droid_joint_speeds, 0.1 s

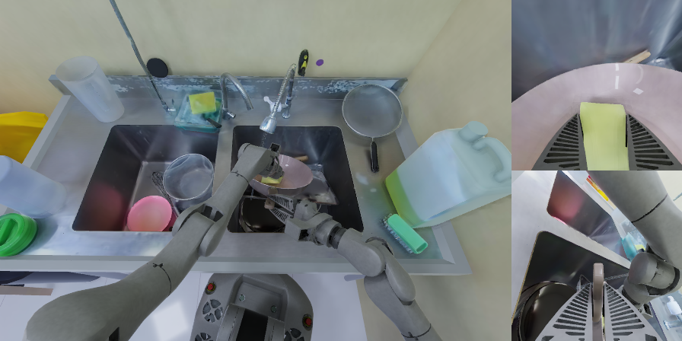R joints -51 -49 -24 -132 -12 -8 42, 447 56 47, 38 79 -47, 73 5 68, 18. L joints 10 -7 9 -50 -15 65 13, 686 88 -186, 42 -8 -90, -10 -99 4, 75. Base. Camera 156 21 754, 47 14 -87, 29 -96 1

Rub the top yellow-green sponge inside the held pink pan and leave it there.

[0.00, 0.00, 0.00, 0.00, 0.00, -0.01, -0.01, 0.89, -0.25, -0.26, -0.01, 0.54, 0.03, -0.30, 0.19, 0.40, 0.000, 0.000, 0.00]
